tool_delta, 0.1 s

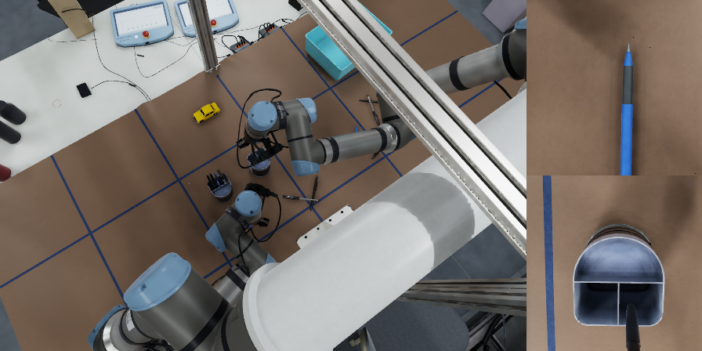R -41 1129 492, -13 97 19, -83 0 -56, 7. L -45 1270 226, 0 100 0, 94 0 -34, 33. Camera 1361, 0 95 30, 100 0 0

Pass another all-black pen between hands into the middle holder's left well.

R508500520500500500493 L513498517500500500499
